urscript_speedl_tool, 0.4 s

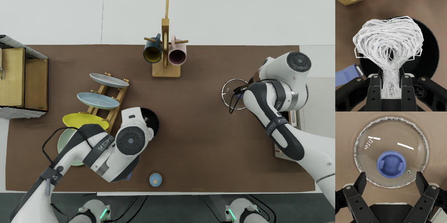R 381 794 192, 0 100 -1, 96 0 27, 82. L -127 739 3, -11 99 8, 55 -1 83, 25. Camera 879, 0 99 11, 100 0 0

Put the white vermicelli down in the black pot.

speedl(in_tool([0.000, -0.001, 0.001, 0.00, 0.00, 0.00]), a=5) # right
rq_move(17) # right
speedl(in_tool([0.004, 0.013, 0.007, 0.00, 0.00, -0.05]), a=5) # left
rq_move(180) # left
